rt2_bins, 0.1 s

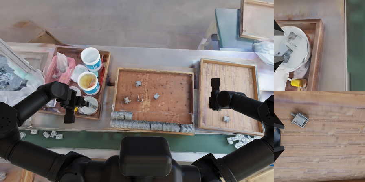R 407 -465 131, 18 -47 -86, -7 -88 46, 31. L 365 354 119, 10 -20 -98, -1 98 -20, 38. Camera 47 19 1227, 36 2 -93, 5 -100 0

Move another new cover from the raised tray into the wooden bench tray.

0 126 121 125 123 138 139 255 128 128 128 128 128 128 164
